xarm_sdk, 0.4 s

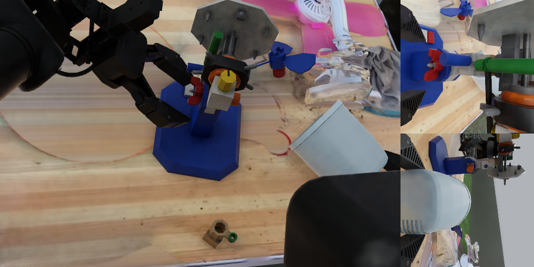R 379 -313 50, 79 61 -7, 61 -79 -3, 95. L 502 -27 80, -20 -78 -59, -97 25 0, 76. Camera 4 201 850, 48 -26 -84, -16 -96 21
right.set_servo_cartesian([379.4, -313.3, 49.6, -154.8, -85.3, 12.7])
right.set_gripper_position(750)
left.set_servo_cartesian([502.3, -26.7, 80.4, -179.8, -53.8, -104.4])
left.set_gripper_position(596)

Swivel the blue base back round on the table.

right.set_servo_cartesian([379.4, -313.3, 49.5, -155.1, -85.3, 13.0])
right.set_gripper_position(665)
left.set_servo_cartesian([498.3, -46.5, 64.6, -179.9, -53.9, -104.0])
left.set_gripper_position(603)
